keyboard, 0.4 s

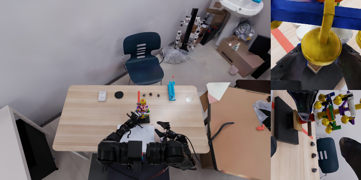R 136 1135 389, -81 9 58, 11 -95 31, 80. L 29 1178 496, 64 33 70, 73 1 -68, 22. Camera 1249, -1 85 53, 100 2 0

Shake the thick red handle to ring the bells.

L> f10 x22
